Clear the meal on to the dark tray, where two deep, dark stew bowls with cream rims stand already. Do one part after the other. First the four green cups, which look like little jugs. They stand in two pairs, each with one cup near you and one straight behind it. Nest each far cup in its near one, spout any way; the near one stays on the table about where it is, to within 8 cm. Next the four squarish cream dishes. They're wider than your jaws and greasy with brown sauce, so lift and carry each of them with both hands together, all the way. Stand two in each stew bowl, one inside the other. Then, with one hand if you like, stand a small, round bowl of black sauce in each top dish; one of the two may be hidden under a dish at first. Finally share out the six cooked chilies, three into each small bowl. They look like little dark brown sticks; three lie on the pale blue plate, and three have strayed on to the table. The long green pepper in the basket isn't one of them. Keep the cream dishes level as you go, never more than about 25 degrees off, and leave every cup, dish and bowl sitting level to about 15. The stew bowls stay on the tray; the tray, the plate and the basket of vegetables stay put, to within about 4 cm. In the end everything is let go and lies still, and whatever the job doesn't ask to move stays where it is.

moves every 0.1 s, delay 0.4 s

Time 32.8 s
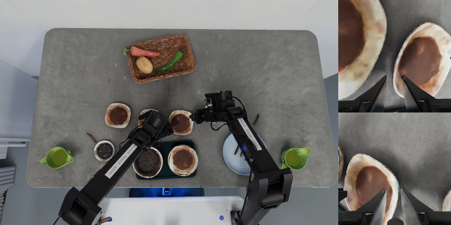C580 R532709286438578507578559522018 L507711273543588522581452532019

R502501500500500499494 L499501498500500501493
R502501500500500499494 L499501498500500501494
R502501500500500499494 L499501498499500500494
L499501498
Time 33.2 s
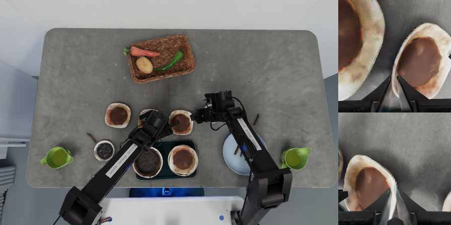C580 R532710286438578508578559522007 L508711273544587523581451532008

L499501498
L499501498
L499501499
L499501499
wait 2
R500492498 L500492498
R500483496 L500484496
R499469489501499500494 L500470488
R498459484 L500460481
R498460474502498501494 L499461472501498501494
R498467466 L500468464
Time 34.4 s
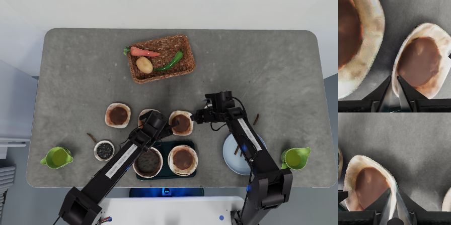C580 R532709285439579506578559520007 L508710272544587521581451532007

R498477460501498501494 L500478457500498500494
R497483458502498501494 L499484455501497500494
R498489457 L500490455
R498493458502498501494 L500494456501497500494
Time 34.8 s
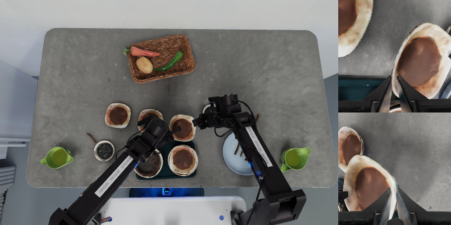C580 R533696277439579506578559522007 L509697264544587522581451533007

R498500461 L500501458
R498505462 L500506460
R498510477 L500512475
R498513492503500501494 L500514490
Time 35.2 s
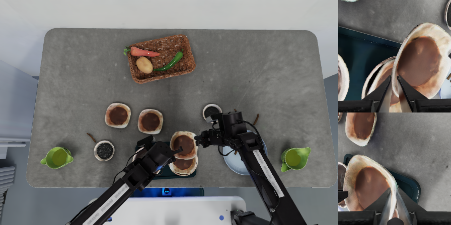C580 R533691259439579504577559523007 L510692245544587522580451534007

R498510503504500501494 L499511500
R498505504503500501494 L500507502
R499501505503500501494 L500503503
R499500505 L500502503
